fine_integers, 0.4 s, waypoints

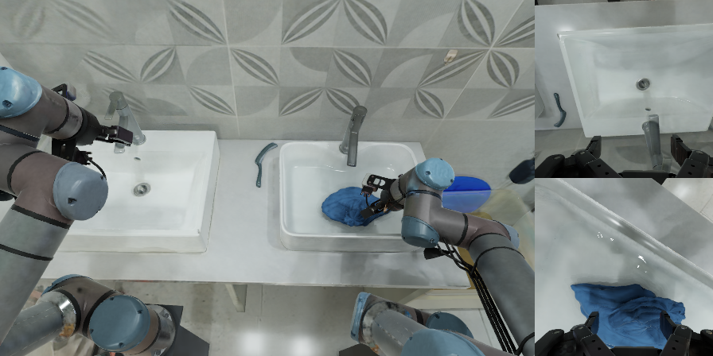R 375 -286 126, 23 14 -96, -54 84 0, 80. L 375 439 409, 47 2 -88, 0 100 3, 87. Camera -95 28 970, 56 3 -83, 5 -100 0
37485,-28624,12617,-8097,27638,1084,8006,37534,43907,40920,146,26538,373,8746

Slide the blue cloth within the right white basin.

40495,-26129,7079,-7419,27553,1201,8007,37535,43909,40922,146,26537,374,8749
